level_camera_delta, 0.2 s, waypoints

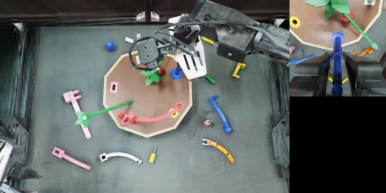R 94 568 219, -1 100 0, -26 -1 97, 16. L -243 506 -80, 46 87 -19, 36 1 93, 24. Camera 718, -1 98 22, 100 1 0

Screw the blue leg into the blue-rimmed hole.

R495500503501554501484 L500500500500500500501
